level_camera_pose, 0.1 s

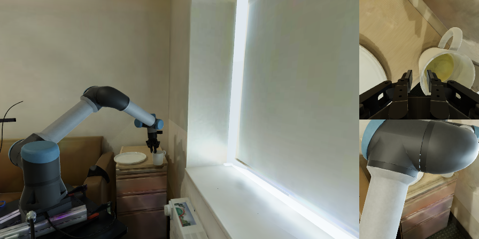R -203 441 1386, 8 100 -5, 85 -9 -52, 26. Camera 540, 0 13 99, 100 -2 0
R449610597508600495585491448026

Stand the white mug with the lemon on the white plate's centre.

R450612596507600495585492448000
